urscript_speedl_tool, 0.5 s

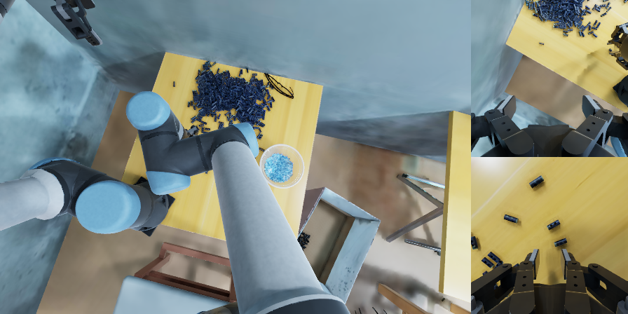R -171 671 168, 0 100 -1, -81 -1 -58, 28. L -296 379 359, -2 100 1, 28 1 -96, 85. Camera 719, -1 98 20, 100 1 0

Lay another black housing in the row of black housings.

speedl(in_tool([-0.060, -0.082, 0.014, 0.00, 0.01, 1.55]), a=5) # right
rq_move(206) # right
speedl(in_tool([0.000, 0.000, 0.000, 0.00, 0.00, 0.00]), a=5) # left
rq_move(0) # left
